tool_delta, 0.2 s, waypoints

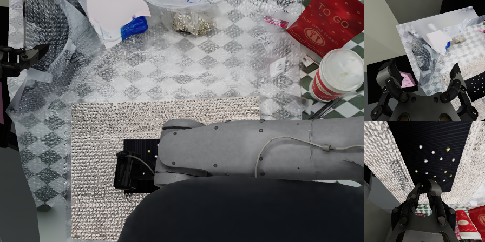R 3 979 95, 0 100 -2, 11 2 99, 13. L -288 789 319, 28 57 77, 94 2 -35, 121. Camera 1024, 0 98 20, 100 0 0

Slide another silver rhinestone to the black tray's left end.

R508501500500500500501
